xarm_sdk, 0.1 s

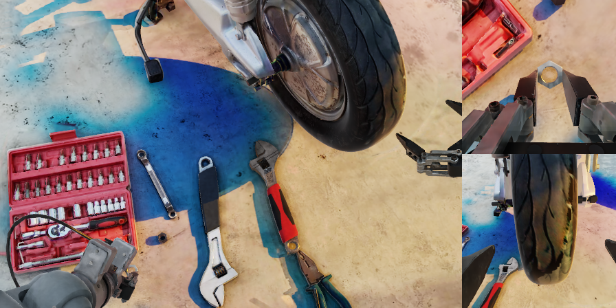R 449 -359 362, 84 34 -42, 38 -93 0, 101. L 382 152 40, 32 -26 -91, -65 -76 -1, 22. Camera 103 12 1191, 38 -8 -92, -20 -98 0
right.set_servo_cartesian([448.8, -359.3, 362.1, 179.4, -65.1, 22.8])
right.set_gripper_position(845)
left.set_servo_cartesian([381.9, 151.6, 40.1, -179.5, -24.2, -40.4])
left.set_gripper_position(189)

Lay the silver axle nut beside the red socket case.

right.set_servo_cartesian([448.7, -359.4, 362.2, 179.3, -65.1, 22.9])
right.set_gripper_position(850)
left.set_servo_cartesian([380.2, 153.0, 31.4, -179.9, -24.2, -40.0])
left.set_gripper_position(0)
